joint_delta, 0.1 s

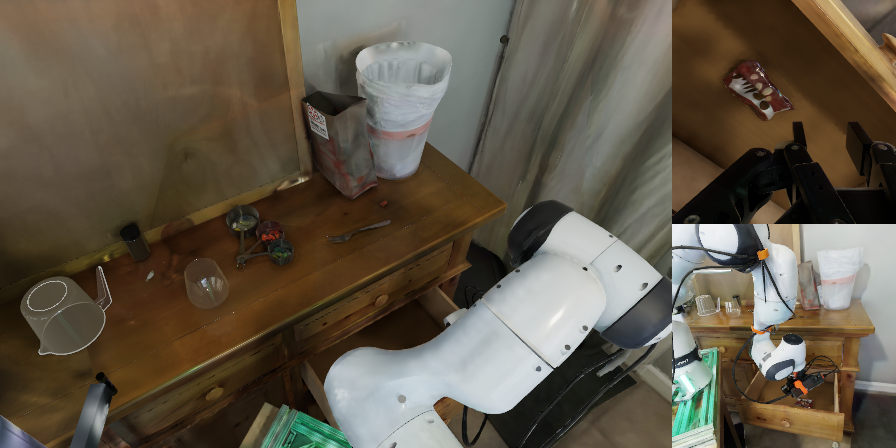R joints -33 54 9 -136 -41 189 -87, 394 -40 -254, 4 22 -97, -98 -17 -8, 35. Camera -198 -13 860, 62 30 -73, 42 -91 -1

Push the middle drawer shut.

R434506492462509563519485
